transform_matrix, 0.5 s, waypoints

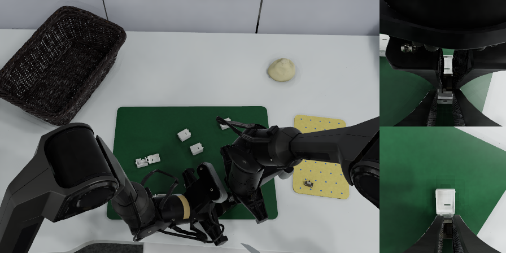R 201 -97 30, 1 0 -100, -91 -41 -1, 10. L 193 -74 17, 34 -74 -58, -91 -42 0, 15. Camera -120 -2 866, 50 1 -86, 1 -100 -1
right matrix: 0.408 -0.913 0.013 0.201 -0.913 -0.408 -0.002 -0.097 0.007 -0.010 -1.000 0.030; gripper: 0.010
left matrix: 0.240 -0.910 0.339 0.193 -0.533 -0.415 -0.737 -0.074 0.812 -0.004 -0.584 0.017; gripper: 0.015

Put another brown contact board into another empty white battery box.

right matrix: 0.404 -0.914 0.018 0.203 -0.915 -0.404 0.009 -0.093 0.000 -0.020 -1.000 0.030; gripper: 0.007
left matrix: 0.248 -0.908 0.339 0.193 -0.529 -0.420 -0.737 -0.075 0.812 0.003 -0.584 0.017; gripper: 0.012
